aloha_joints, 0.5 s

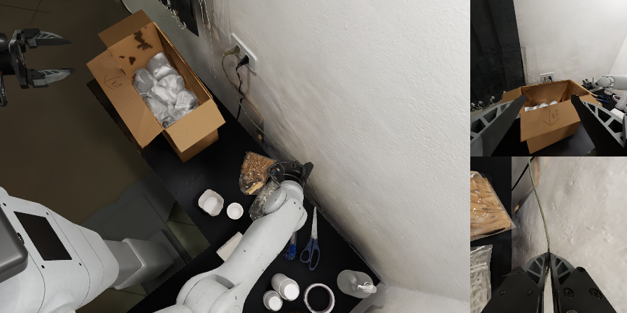R joints -56 -77 55 -41 -44 -7 22, 614 -113 78, 66 35 -66, 73 -7 68, 3. L joints 129 -78 -162 -124 -29 29 -76, 254 393 444, 88 -39 -26, -40 -92 3, 82. Camera 276 -202 1108, 18 22 -96, 77 -63 0
[2.245, -1.366, -2.826, -2.162, -0.509, 0.513, -1.327, 1.00, -0.986, -1.340, 0.957, -0.711, -0.773, -0.126, 0.381, 0.04]

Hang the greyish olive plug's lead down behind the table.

[2.245, -1.366, -2.826, -2.162, -0.509, 0.513, -1.327, 1.00, -0.980, -1.345, 0.956, -0.690, -0.775, -0.131, 0.373, 0.32]
